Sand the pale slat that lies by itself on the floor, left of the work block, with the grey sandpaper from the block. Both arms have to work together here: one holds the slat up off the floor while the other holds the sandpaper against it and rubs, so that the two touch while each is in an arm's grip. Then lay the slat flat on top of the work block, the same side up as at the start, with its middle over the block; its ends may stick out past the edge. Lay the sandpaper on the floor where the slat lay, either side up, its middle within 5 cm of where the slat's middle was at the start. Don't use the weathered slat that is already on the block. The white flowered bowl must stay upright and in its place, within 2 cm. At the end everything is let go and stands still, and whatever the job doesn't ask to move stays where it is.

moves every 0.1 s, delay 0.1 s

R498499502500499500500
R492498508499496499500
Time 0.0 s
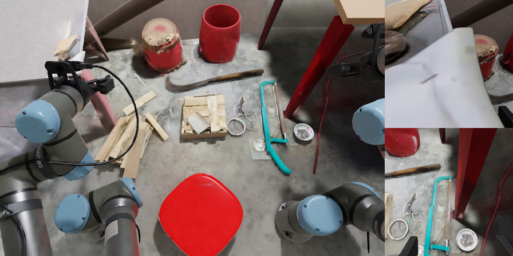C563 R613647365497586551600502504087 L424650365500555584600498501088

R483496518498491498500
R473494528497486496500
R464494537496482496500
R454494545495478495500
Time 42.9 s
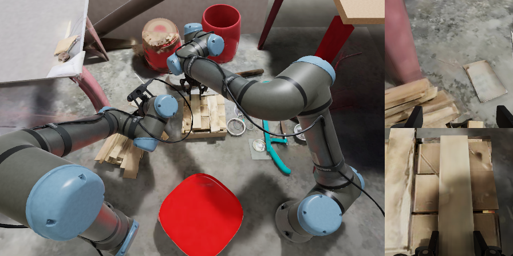C563 R503737402502587451400500496043 L439723379449574543564500577085

R500500500500500500523
R500500500500500500517
R500500500500500500505
hold
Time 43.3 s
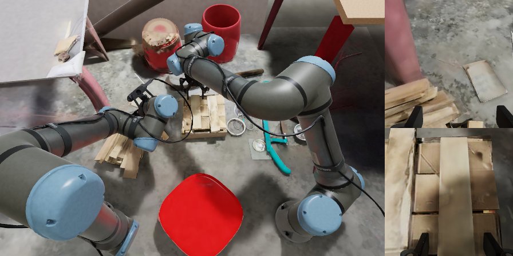C563 R504737402502587451400500496066 L439723379449574543564500577085

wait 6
R500494500
R500488500
R500483500
R499480501
R499480501
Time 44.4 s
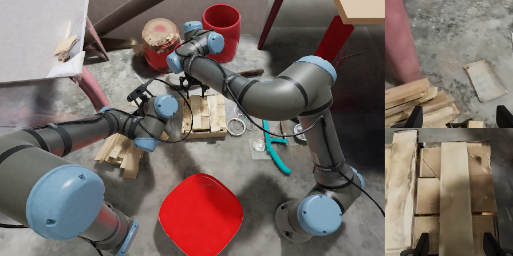C563 R504734402503587450400501496066 L439723379449574543564500577085

R499481501
R500488500
R500494500
R500497500
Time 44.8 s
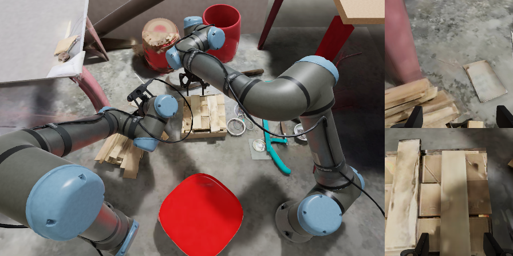C563 R504729402503587450400501496066 L439723379449574543564500577085

R500498500
R500498500
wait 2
R517477504
R551436507
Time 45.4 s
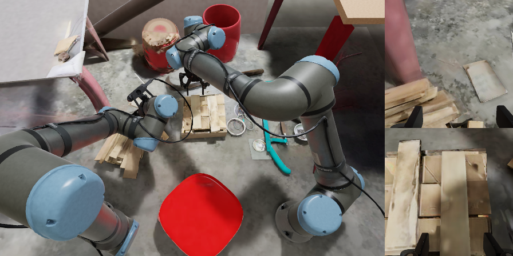C563 R504728402502587450400501496066 L439723379449574543564500577085

R566418507
R544445503
R513483501
R500501500
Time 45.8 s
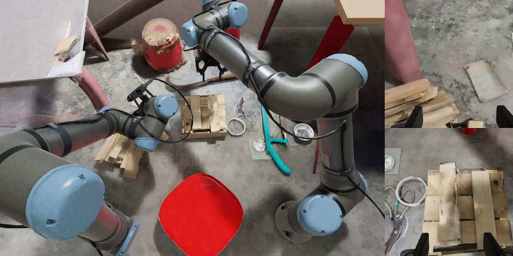C563 R521707405502587451400500496066 L439723379449574543564500577085

R500501500
hold
hold
hold
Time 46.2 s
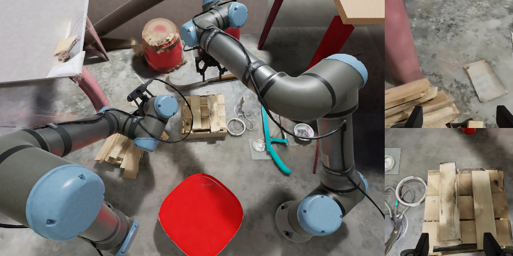C563 R521707405502587451400500496066 L439723379449574543564500577085

hold
hold
hold
hold
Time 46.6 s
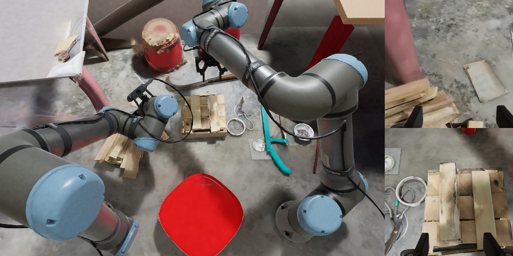C563 R521707405502587451400500496066 L439723379449574543564500577085

hold
hold
hold
hold
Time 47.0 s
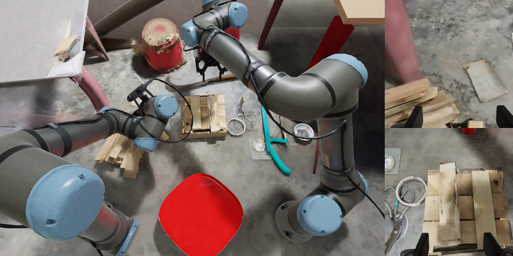C563 R521707405502587451400500496066 L439723379449574543564500577085

hold
hold
hold
hold
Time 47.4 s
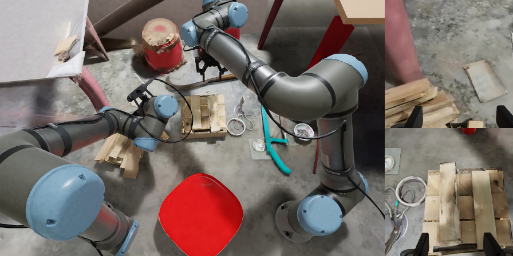C563 R521707405502587451400500496066 L439723379449574543564500577085

done
